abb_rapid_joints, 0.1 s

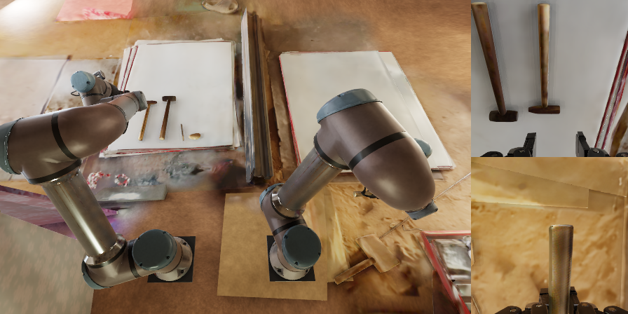R joints 19 -75 126 -136 -94 16, 247 -599 94, -10 5 -99, 99 6 -10, 22. L joints 106 -58 95 -160 -98 14, 712 516 218, 56 0 -83, 0 100 0, 42. Camera -133 -41 1069, 51 2 -86, -1 -100 -2
T_ROB_R: MoveAbsJ [18.8,-74.9,125.7,-136.2,-94.1,16.4], vmax, fine, tool0;
T_ROB_R: g_MoveTo 21.6;
T_ROB_L: MoveAbsJ [105.6,-58.1,95.2,-159.7,-98.3,13.6], vmax, fine, tool0;
T_ROB_L: g_MoveTo 42.0;

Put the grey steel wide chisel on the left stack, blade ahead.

T_ROB_R: MoveAbsJ [19.5,-75.3,126.1,-136.4,-94.1,16.5], vmax, fine, tool0;
T_ROB_R: g_MoveTo 0.1;
T_ROB_L: g_MoveTo 42.1;
